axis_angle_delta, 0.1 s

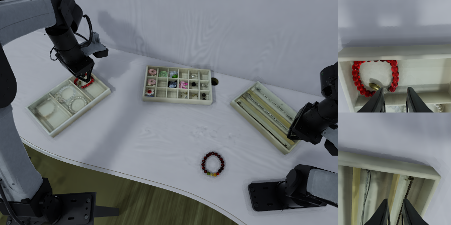R 161 -367 50, -2 1 -100, -74 67 2, 15. L 395 264 51, -2 0 -100, -72 -70 2, 23. Camera -22 31 593, 45 -6 -89, -6 -100 3

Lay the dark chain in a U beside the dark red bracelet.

right position: 0.3 -0.2 0.8; rotation: -0.45 -0.86 -0.23 1.0
left position: 0.0 0.0 0.0; rotation: 0.14 -0.07 0.99 0.1; gripper: 2.4
